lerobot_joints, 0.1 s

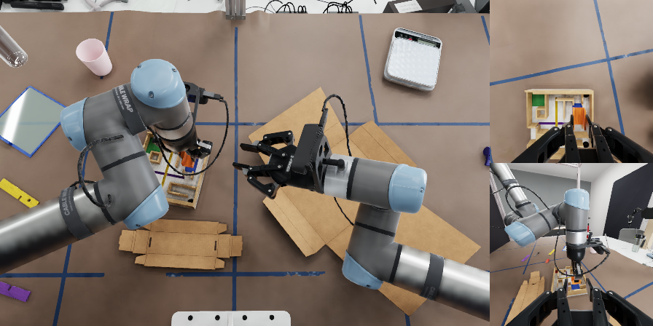R joints 26 -65 86 0 94 17, 422 -24 198, 33 87 -36, 94 -35 0, 41. L joints -34 -133 -86 -92 -112 -52, 477 109 67, 1 0 -100, -21 -98 0, 27. Camera 189 -20 792, 35 -1 -94, -1 -100 1
{"right_j1.pos": 25.6, "right_j2.pos": -65.2, "right_j3.pos": 85.9, "right_j4.pos": 0.2, "right_j5.pos": 93.5, "right_j6.pos": 16.9, "right_grip.pos": 46, "left_j1.pos": -34.1, "left_j2.pos": -133.3, "left_j3.pos": -85.6, "left_j4.pos": -92.2, "left_j5.pos": -112.3, "left_j6.pos": -52.5, "left_grip.pos": 31}

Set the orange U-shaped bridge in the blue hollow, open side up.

{"right_j1.pos": 25.6, "right_j2.pos": -65.0, "right_j3.pos": 85.8, "right_j4.pos": 0.2, "right_j5.pos": 93.5, "right_j6.pos": 16.9, "right_grip.pos": 46, "left_j1.pos": -33.9, "left_j2.pos": -133.2, "left_j3.pos": -85.4, "left_j4.pos": -92.4, "left_j5.pos": -112.2, "left_j6.pos": -52.5, "left_grip.pos": 0}
